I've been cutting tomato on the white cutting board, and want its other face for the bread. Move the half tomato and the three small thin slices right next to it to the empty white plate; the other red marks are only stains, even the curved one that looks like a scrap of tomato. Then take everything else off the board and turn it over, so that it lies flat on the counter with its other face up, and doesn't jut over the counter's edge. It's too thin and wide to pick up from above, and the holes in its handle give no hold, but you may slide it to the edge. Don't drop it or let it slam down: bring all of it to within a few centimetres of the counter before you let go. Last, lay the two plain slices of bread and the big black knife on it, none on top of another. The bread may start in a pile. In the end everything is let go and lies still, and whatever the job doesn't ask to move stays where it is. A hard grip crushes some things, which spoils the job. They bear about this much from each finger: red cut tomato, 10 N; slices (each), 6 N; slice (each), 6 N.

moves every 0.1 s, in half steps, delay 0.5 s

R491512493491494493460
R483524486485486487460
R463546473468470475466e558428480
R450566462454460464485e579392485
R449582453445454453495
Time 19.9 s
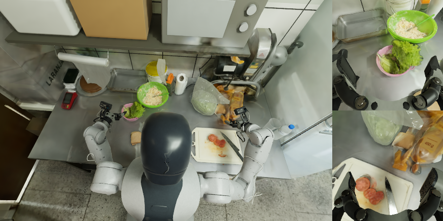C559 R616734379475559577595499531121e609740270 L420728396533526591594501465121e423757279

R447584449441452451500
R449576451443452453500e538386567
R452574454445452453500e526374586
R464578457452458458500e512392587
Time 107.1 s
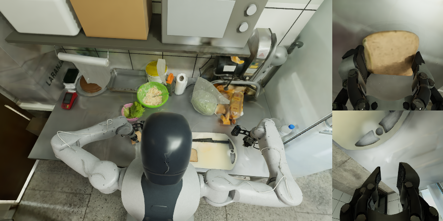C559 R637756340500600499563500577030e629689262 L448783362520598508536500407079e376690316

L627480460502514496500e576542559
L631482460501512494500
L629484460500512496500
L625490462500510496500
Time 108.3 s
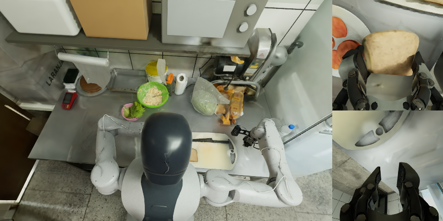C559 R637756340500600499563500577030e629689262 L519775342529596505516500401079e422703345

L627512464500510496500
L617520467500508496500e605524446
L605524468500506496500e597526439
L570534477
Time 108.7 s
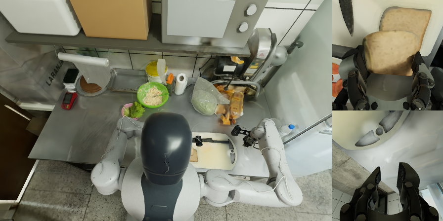C559 R637756340500600499563500577030e629689262 L544776334531595503509500400078e447707345

L543540486500502500500
L516534497
L505522491
L502510496498498500514e501508494
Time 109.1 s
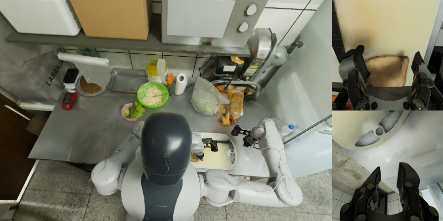C559 R637756340500600499563500577030e629689262 L569779328534594501501500400078e468710337

L502504498498498500514e502500498
L502500500500500500509
hold
hold
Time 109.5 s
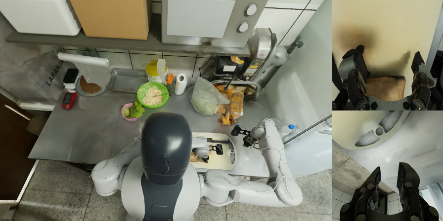C559 R637756340500600499563500577030e629689262 L576785325534594500500501400078e476716329

hold
hold
L490488505
L481476508500500504500
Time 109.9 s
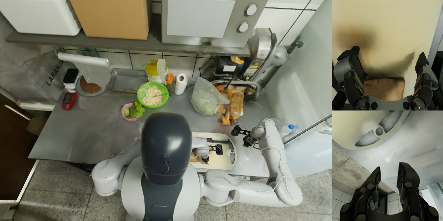C559 R637756340500600499563500577030e629689262 L576786325534594500500500400091e476717329

L450462519501498508509
L424456527501498512509
L411470534501500514506
L413486532501500512500
L442502522501500508500e461474530
L471506511e482470520
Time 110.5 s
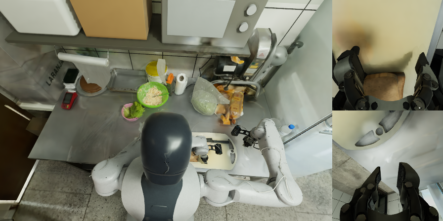C559 R637756340500600499563500577030e629689262 L573783326532595500500500400093e473716331

L487504507
L494502505
hold
hold
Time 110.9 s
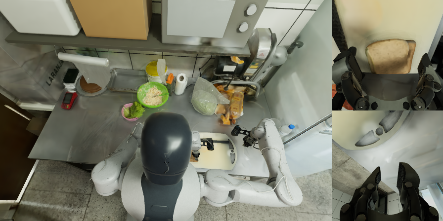C559 R637756340500600499563500577030e629689262 L556779331523597500501500400100e464714338

hold
L498504498500492502500
L494508499500484502500
L491518495500486502500
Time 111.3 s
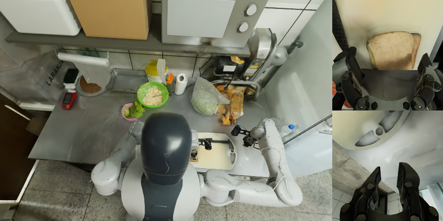C559 R637756340500600499563500577030e629689262 L554779332522597500501500400100e461711340

L491528495500488500500e496498502
L494524499498492500500e498492504
L494514503
L498504504502500500477
L500502502500500500477
L500500502500500500485
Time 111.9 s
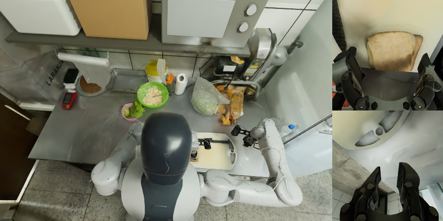C559 R637756340500600499563500577030e629689262 L553782332522598503510500401100e461711340

Le502490504
Le502490504
hold
hold
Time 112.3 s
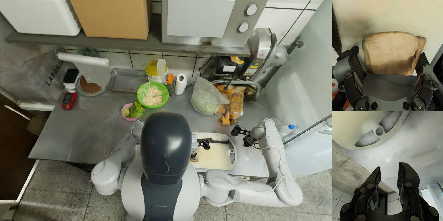C559 R637756340500600499563500577030e629689262 L552784332521598503513500401086e461710340

hold
L500490498
L500480498
L500474500
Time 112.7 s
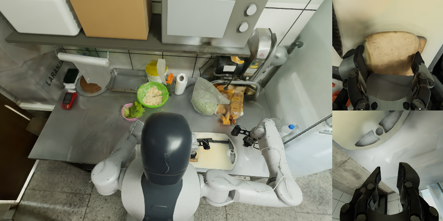C559 R637756340500600499563500577030e629689262 L552784332521598503513500401078e461709341

L500474502
L498484502
L498494500e500484504
Le500486504
hold
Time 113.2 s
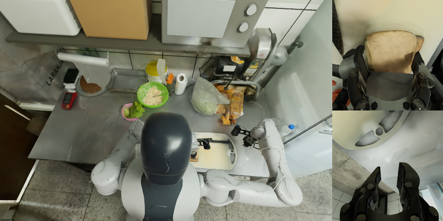C559 R637756340500600499563500577030e629689262 L552782332521598503512500401077e461708341

hold
hold
L500502500500500500515
L500504500500500500515
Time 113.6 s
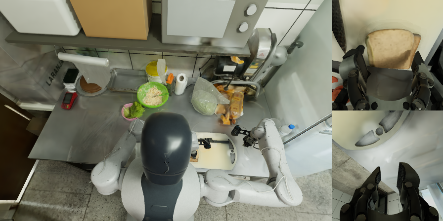C559 R637756340500600499563500577030e629689262 L552779332522598503513500401077e461706342

L500514500500500500510
L500524500500498500500
L500528500
L500524500
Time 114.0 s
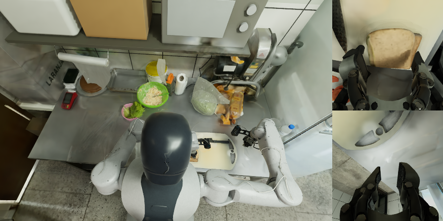C559 R637756340500600499563500577030e629689262 L552779332521598503513500401080e461706342

L500514500
L500506500
hold
hold
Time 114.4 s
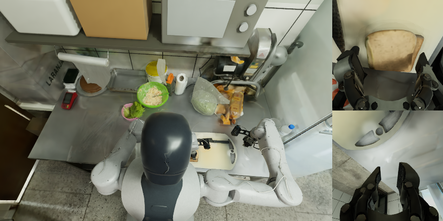C559 R637756340500600499563500577030e629689262 L552782332522598503513500401092e461707341

L500500500500500500484
L500500500500498500484
L500500500500498500490
hold
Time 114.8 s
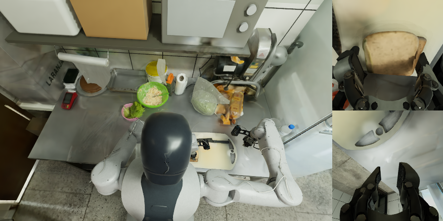C559 R637756340500600499563500577030e629689262 L552785332521598503513500401092e462708341

hold
hold
hold
hold
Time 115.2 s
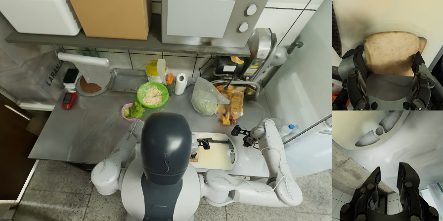C559 R637756340500600499563500577030e629689262 L552785332521598503514500401078e462708341

L500490500
L500480500
L500474500
L498474502
L498484502
L500492502
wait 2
